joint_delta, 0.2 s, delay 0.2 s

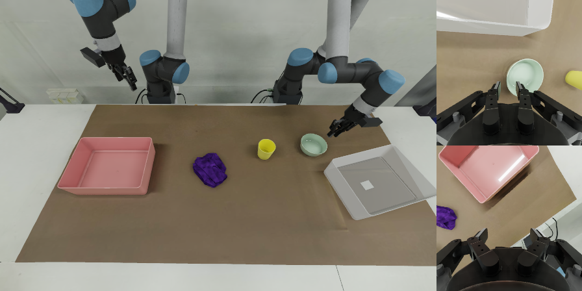R joints -204 -116 115 -90 -90 17, 336 -411 301, -1 -1 -100, -66 -76 1, 85. L joints -180 -86 125 -133 -103 -14, 449 479 104, 5 -23 -97, 23 -94 24, 32. Camera 979 -61 798, -56 1 -83, 2 100 0

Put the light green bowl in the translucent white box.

L487546535416501489499
